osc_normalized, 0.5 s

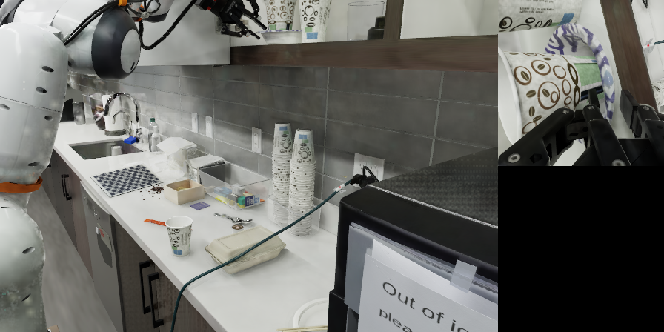R 685 259 696, 72 -38 -58, -52 25 -82, 28. Camera 13 -618 626, 56 78 -27, 81 -59 0

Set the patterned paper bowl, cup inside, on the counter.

[-0.001, -0.004, -0.002, -0.006, -0.005, -0.001, 0.36]
